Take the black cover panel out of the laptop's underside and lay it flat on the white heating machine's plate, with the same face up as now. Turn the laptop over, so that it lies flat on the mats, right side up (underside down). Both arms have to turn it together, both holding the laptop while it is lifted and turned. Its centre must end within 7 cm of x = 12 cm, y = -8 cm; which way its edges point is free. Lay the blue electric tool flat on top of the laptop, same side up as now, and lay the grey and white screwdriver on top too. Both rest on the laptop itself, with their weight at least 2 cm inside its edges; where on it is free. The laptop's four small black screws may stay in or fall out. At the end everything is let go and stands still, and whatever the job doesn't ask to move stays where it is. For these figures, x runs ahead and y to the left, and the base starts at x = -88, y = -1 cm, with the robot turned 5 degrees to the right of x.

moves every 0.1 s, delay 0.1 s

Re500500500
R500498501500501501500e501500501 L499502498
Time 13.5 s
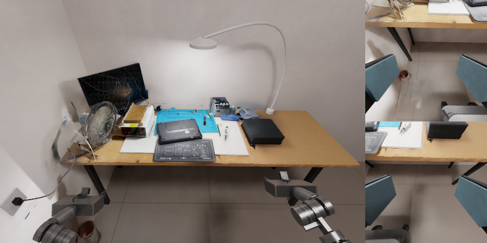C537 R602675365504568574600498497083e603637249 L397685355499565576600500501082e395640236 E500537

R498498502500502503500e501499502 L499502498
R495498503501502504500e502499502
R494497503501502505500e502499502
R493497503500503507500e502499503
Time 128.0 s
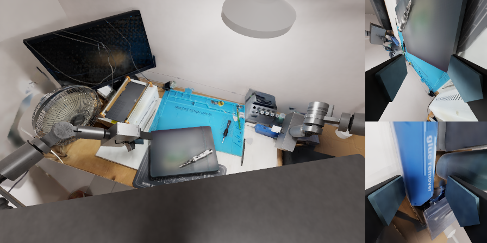C560 R614687343518590540536456582055e649591290 L462665326573566520433574503058e373615261 E491560

R499500500500499500495
R500501500500499500495
R500501500500500500490
R500500500500500500490
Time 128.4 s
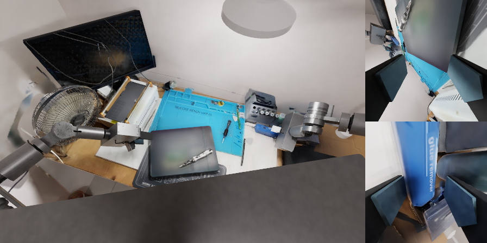C560 R613687343517590540536456582047e649591290 L462665326573566520433574503058e373615261 E491560

R500500500500500500490
R500500500500500500490
R500500500500500500490
R500500500500500500490
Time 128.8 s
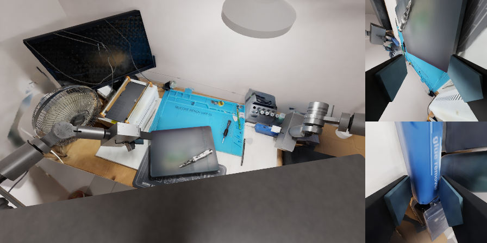C560 R613687343517590540536456582034e649591290 L462665326573566520433574503058e373615261 E491560

R500501500500500500490
R500500500500500500490
R500500500500500500490
R500501500500500500490
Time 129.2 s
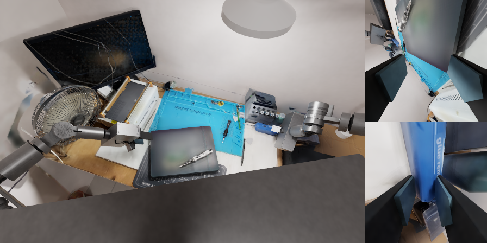C560 R613686344517590541535455582024e649591290 L462665326573566520433574503058e373615261 E491560

R500501499500500500490
R500500500500500500490
R500500500500500500490
R500501499500500500491
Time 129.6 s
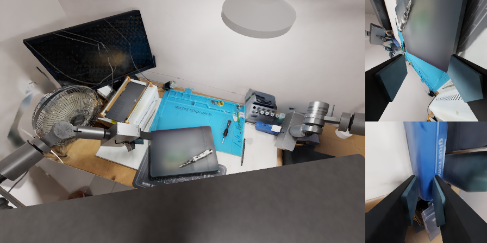C560 R614686344517589541535455582018e649591290 L462665326573566520433574503058e373615261 E491560

R500501499499500500495
R501500499499500500495
R500495497500500500495
R499490494500500500505
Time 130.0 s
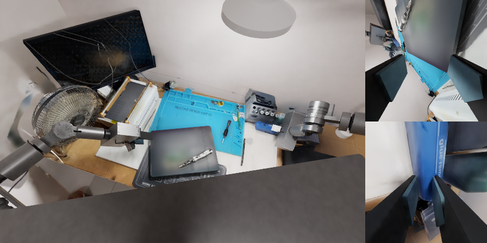C560 R613686343517590541535456583015e650590290 L462665326573566520433574503058e373615261 E491560

R499488494500500500505
R499488495
R499487495500500500505
R499487495
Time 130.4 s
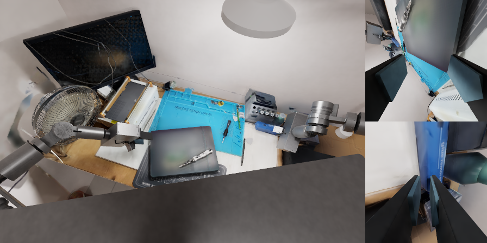C560 R612681340517590540534456583010e651589289 L462665326573566520433574503058e373615261 E491560

R499487495500500500505
R499487497
R500487499500500500505
R501486499e504490503
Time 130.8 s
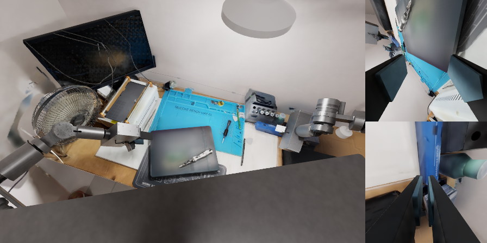C560 R612675339517590540535456583005e653586289 L462665326573566520433574503058e373615261 E491560

R500486499501500500505e504490503
R500486500
R500486500500500500505
R500486499
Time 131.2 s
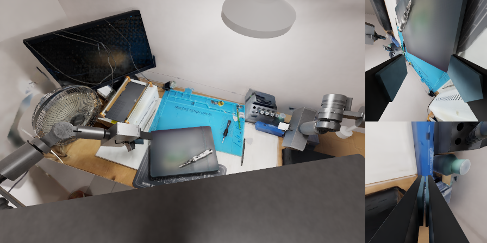C560 R612670338517590540535456583000e654583289 L462665326573566520433574503058e373615261 E491560

R500491500500500500505
R500498501
hold
hold
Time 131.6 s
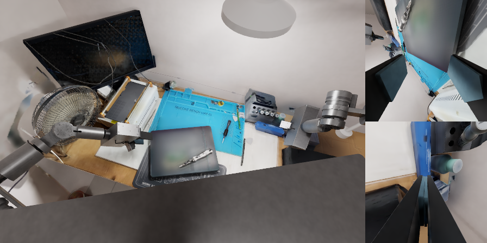C560 R612667338517590540535456583000e654583291 L462665326573566520433574503058e373615261 E491560

R496502501e497502503
R483508504498501500500e486509514
R466515507496501500500e471516528
R451517510495500500500e457519537
R441514511494500498500e445518541
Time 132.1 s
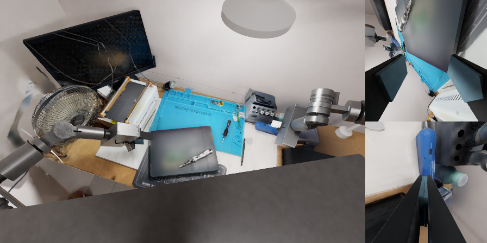C560 R600672341518592536535460585000e643587299 L462665326573566520433574503058e373615261 E491560

R437509509495500497500e436514541
R437504507497499496500e435508536
R444499506498498496500e439503528
R455496504499498496500e451500519
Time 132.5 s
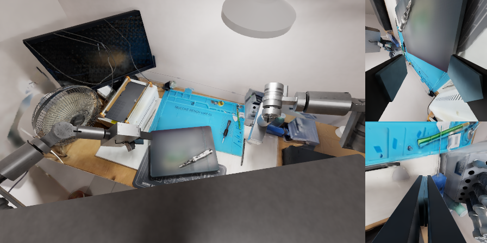C560 R575675344523593530533464587000e620591313 L462665326573566520433574503058e373615261 E491560

R473496502e469499510
R489498500e489499504
hold
hold
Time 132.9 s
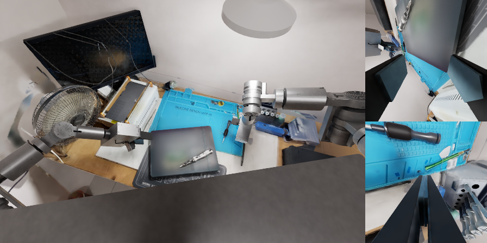C560 R568674344525592530531463587000e609591317 L462665326573566520433574503058e373615261 E491560

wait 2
R501504505497500499514
R502507510493501498508
R503507512492502498500
R501505508495501499500e493507497
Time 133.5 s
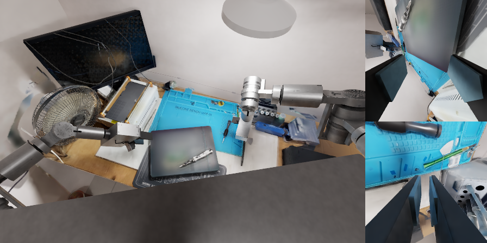C560 R570676347529593522532469590008e607591317 L462665326573566520433574503058e373615261 E491560

R501505508495501498505e492509496
R502507507494501498505
R501506508494501499500
R502505507495501499500
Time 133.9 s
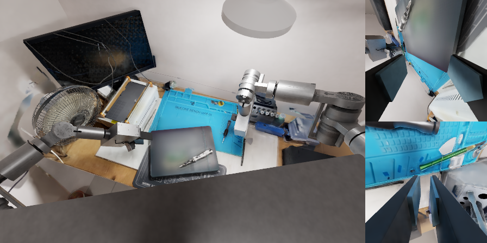C560 R571678350531594514532476592012e603592317 L462665326573566520433574503058e373615261 E491560

R501504506496501499500
R502504506
R502504506e496508496
R503503504e498509495
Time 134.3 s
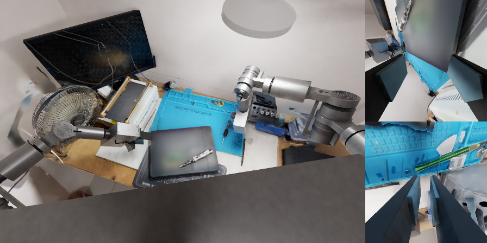C560 R571679354531594511533479592012e601592317 L462665326573566520433574503058e373615261 E491560

R502504502
R502503503499500500500
R502503503
R502502503
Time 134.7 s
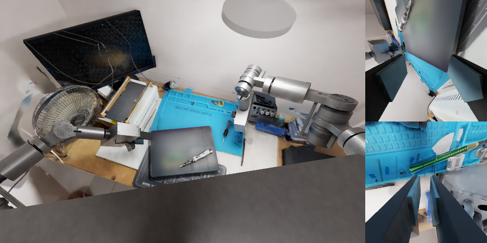C560 R573681354532594509533479592012e600594317 L462665326573566520433574503058e373615261 E491560

R502502503
R501502503
R501502502e496506497
R502502502499500499500e497506496
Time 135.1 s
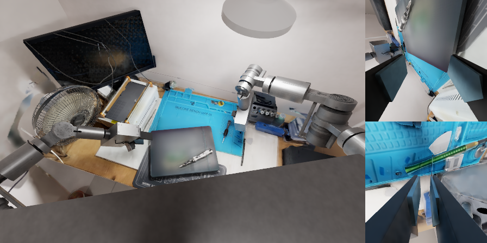C560 R573681356531594510533479592012e600594316 L462665326573566520433574503058e373615261 E491560

R501502501
R501501502
R501502502
R501502502
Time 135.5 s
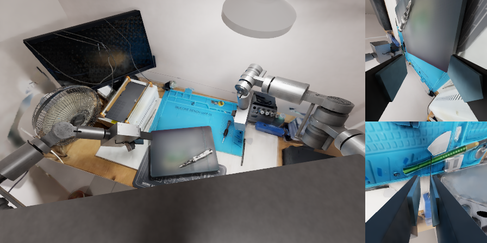C560 R574682356533594508533481592012e599595316 L462665326573566520433574503058e373615261 E491560

R501501502
R501501502
R501502502
R501502502
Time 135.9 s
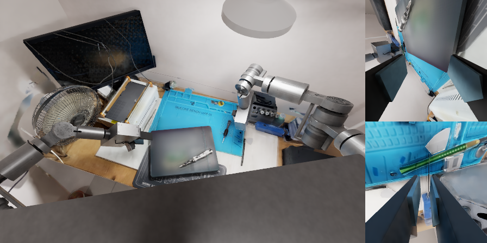C560 R575683357533594508533480592012e598596316 L462665326573566520433574503058e373615261 E491560

hold
Re499505497
Re499505497
hold
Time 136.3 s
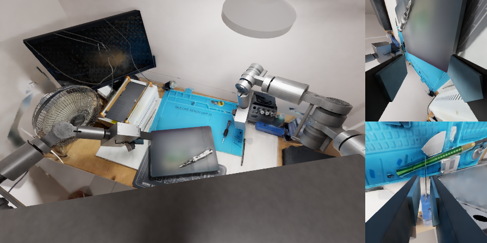C560 R574683358532594509533480592012e598596315 L462665326573566520433574503058e373615261 E491560

hold
hold
hold
R502503500
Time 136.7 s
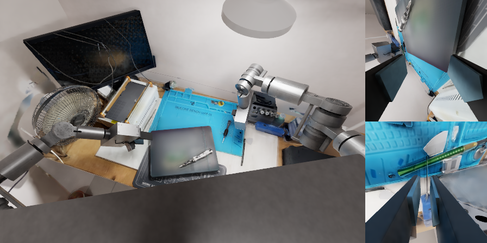C560 R574683358532594509533480592012e598596315 L462665326573566520433574503058e373615261 E491560

R504505500
R503505500
R503505500
R503505500
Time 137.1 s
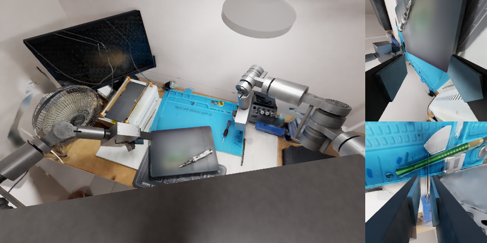C560 R575685357532594508533481592012e598597315 L462665326573566520433574503058e373615261 E491560

R502504499
R502504499
R503504500
R502503500
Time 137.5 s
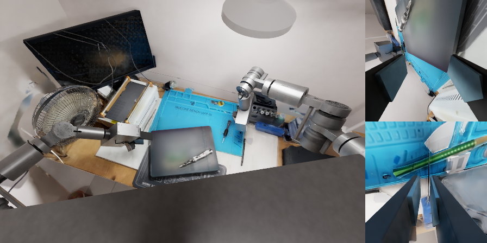C560 R576686357532594508533481592012e598598314 L462665326573566520433574503058e373615261 E491560

R502503500
R502503500
R502502500
R502502500
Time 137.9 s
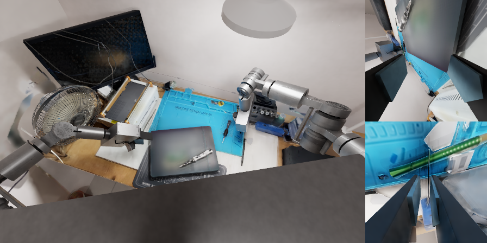C560 R577687357532594508533481592012e599598314 L462665326573566520433574503058e373615261 E491560

R502503500
R502503500
R501503500e498506496
R502503500e498506496
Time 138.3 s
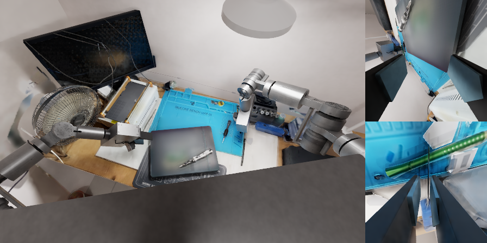C560 R578688358532594509533480592012e599599313 L462665326573566520433574503058e373615261 E491560

R500503499
R502503500
R501502500
R501501500499500500495
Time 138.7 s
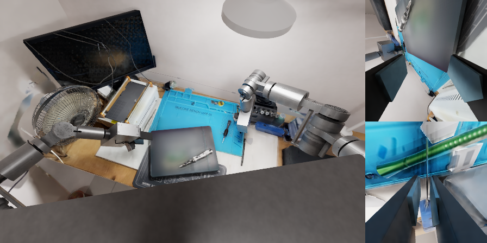C560 R579689357533594508533480592012e599600313 L462665326573566520433574503058e373615261 E491560

R500500500499500500495
R500500500500500500495
R500501500500500500495
hold
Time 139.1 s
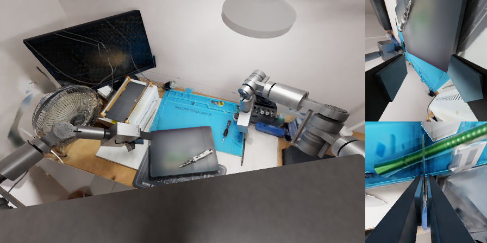C560 R579690357533594508532481593004e598600313 L462665326573566520433574503058e373615261 E491560

hold
hold
R500500500500500500505
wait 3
R500500498
R499500496
R498500494
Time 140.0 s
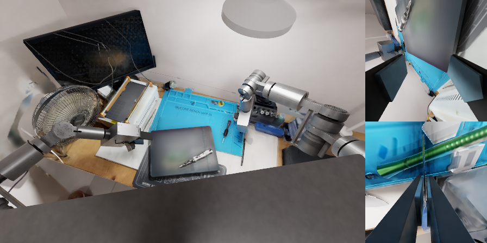C560 R578689357532594508532481593004e599600312 L462665326573566520433574503058e373615261 E491560

R498500492
R499500491
R499501491
R498501491
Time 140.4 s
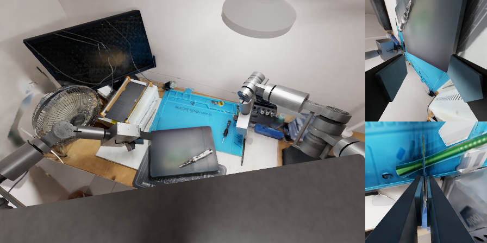C560 R577689353532595508533481593004e600601311 L462665326573566520433574503058e373615261 E491560

R498500491
R499500491
R499500491
R498500491
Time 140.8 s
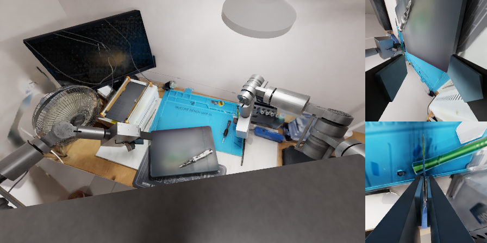C560 R576689350531595508533481593004e602602310 L462665326573566520433574503058e373615261 E491560

R498501491
R499501495
hold
R500500500500500500514
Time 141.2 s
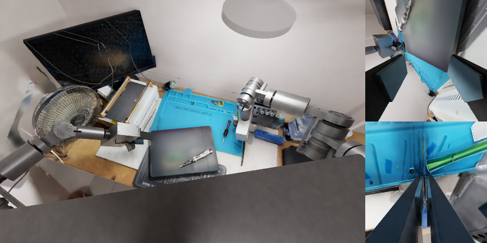C560 R576689347532595508533482593004e603603310 L462665326573566520433574503058e373615261 E491560

R501500500500500500511
hold
hold
hold
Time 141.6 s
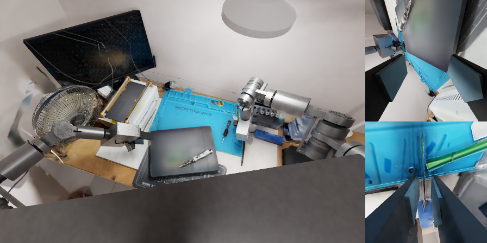C560 R576689347532595508533481593015e603603310 L462665326573566520433574503058e373615261 E491560

hold
R498495499501500501512
R496489497501500502512
R496487497501500502500
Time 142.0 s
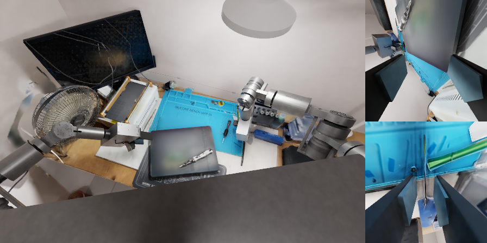C560 R575687346531595509532481593027e604603310 L462665326573566520433574503058e373615261 E491560

R495488497502500502500
R495488497
R496487497501499502500
R497491499
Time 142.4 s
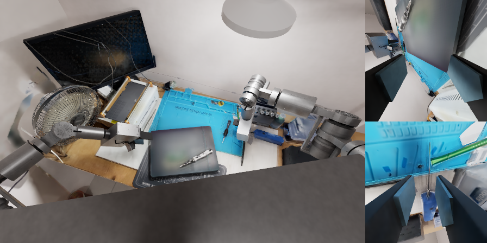C560 R573682345528595511532480592027e607602310 L462665326573566520433574503058e373615261 E491560

R497492497502499502528
R495490495503499504528
R496489494504499505514
R496489494504499505500
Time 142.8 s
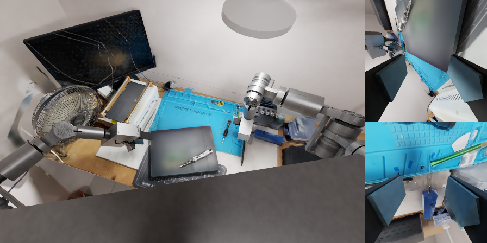C560 R571677343523596515532478592055e611602309 L462665326573566520433574503058e373615261 E491560

R496489493503499504500
R496490494503499504500
R498495498
R501500500
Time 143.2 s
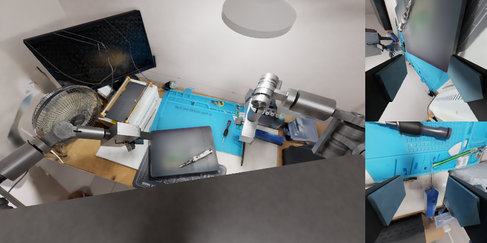C560 R570673341517597519532476592055e615602307 L462665326573566520433574503058e373615261 E491560

hold
hold
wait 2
R508502498498500501500e508499498
R530508493494500503500e530497489
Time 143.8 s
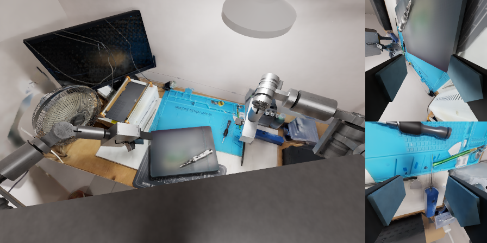C560 R571674341517597518533477592055e621601305 L462665326573566520433574503058e373615261 E491560

R556510489492500505500e554491477
R572506487492501507500e568484467
R574498489495502508500e567477461
R565492492499503506500e555475464
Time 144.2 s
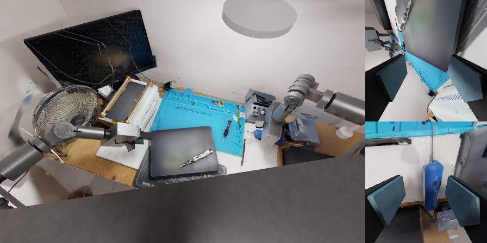C560 R597676337506600508534491593055e639596296 L462665326573566520433574503058e373615261 E491560

R543492495500502503500e534482475
R518497497e513493490
R504500499
hold
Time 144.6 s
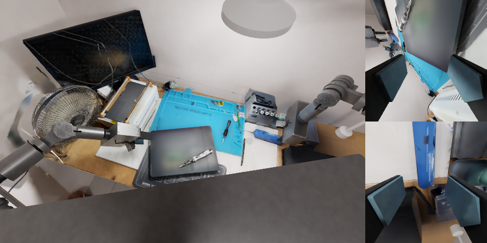C560 R608674335504600508536491593055e651591289 L462665326573566520433574503058e373615261 E491560

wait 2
R500506501
R500512501
R500514500500498500500
R500515500
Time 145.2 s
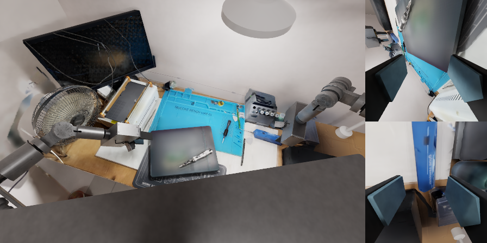C560 R608678336503600508535492593055e650592288 L462665326573566520433574503058e373615261 E491560

R500515500
R499509500
R500509500
R500513501
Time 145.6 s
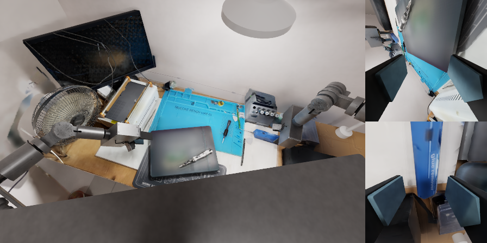C560 R608682336503600508535492593055e648594288 L462665326573566520433574503058e373615261 E491560

R500515501
R500514501
R501514501
R500510500
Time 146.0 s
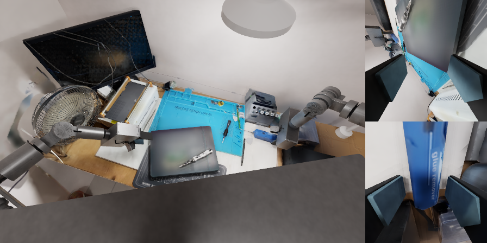C560 R608688337503600508535492593055e647596288 L462665326573566520433574503058e373615261 E491560

R500504500
hold
R500500500500499500495
R500500500500499500495
